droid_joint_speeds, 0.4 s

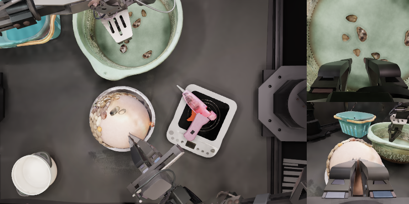R joints 40 23 24 -84 78 136, -81 -37 137, 72 66 -22, 68 -73 0, 2. L joints 23 35 -16 4 67 -4, 220 10 54, 4 -3 -100, -92 -40 -3, 20. Camera 22 -132 689, -3 8 -100, 0 -100 -8

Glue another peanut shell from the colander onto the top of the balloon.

[0.00, 0.00, 0.00, 0.00, 0.00, 0.00, 0.98, 0.01, 0.04, 0.01, 0.00, -0.04, 0.01, 0.57]
